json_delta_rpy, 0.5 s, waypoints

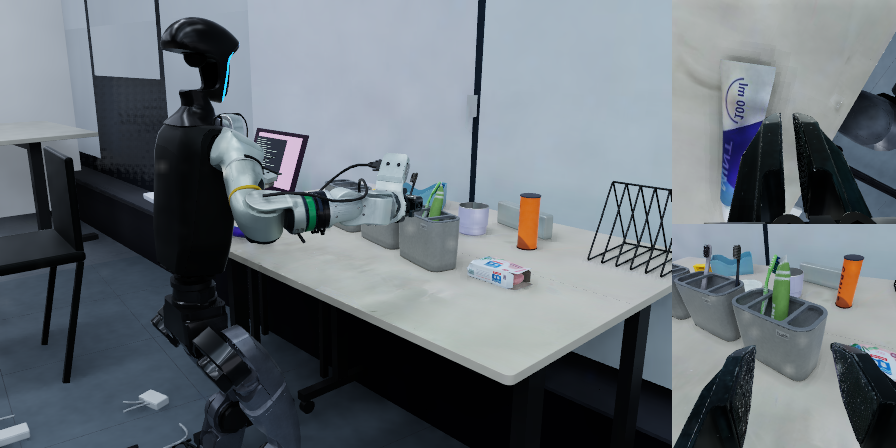R 276 -286 174, 88 46 -15, 46 -89 -2, 44. L 172 151 71, 11 -21 -97, -87 -49 0, 5. Camera -510 -1138 450, 56 78 -27, 81 -59 -1

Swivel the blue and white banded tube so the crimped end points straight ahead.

{"right": {"position": {"x": 0.1, "y": 0.1, "z": 0.1}, "rotation": {"roll": -0.1, "pitch": 0.0, "yaw": 0.0}}, "left": {"position": {"x": -0.3, "y": -1.1, "z": -55.0}, "rotation": {"roll": -0.1, "pitch": 0.5, "yaw": 5.5}, "grip": 0.00}}
